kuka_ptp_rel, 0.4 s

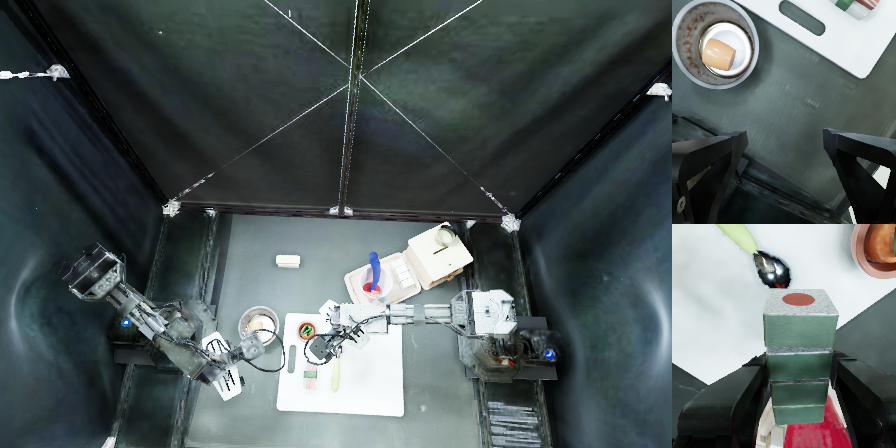R joints -2 21 -5 -1 74 -48, 17 -20 106, 0 -2 -100, 67 74 -1, 38. L joints -35 -26 36 10 75 -68, -102 267 174, 9 -16 -98, -87 -49 0, 58. Camera -189 37 1257, 42 -2 -91, 3 -100 3

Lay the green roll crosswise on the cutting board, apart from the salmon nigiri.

R: PTP_REL {A1 10.59, A2 -6.96, A3 15.29, A4 -0.24, A5 -8.35, A6 -10.62}
R: GRIP(22.1)
L: GRIP(58.6)
